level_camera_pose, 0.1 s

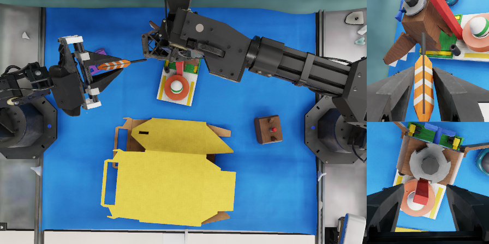R -2 525 181, -2 97 22, 100 0 9, 42. L -156 535 143, 80 48 36, 9 49 -87, 17. Camera 722, 0 100 2, 100 0 0
R499631295498597522600500509042 L461634286580548536509549413017

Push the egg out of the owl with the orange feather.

R501631297493599515597503526047 L465635284577554533495557418000
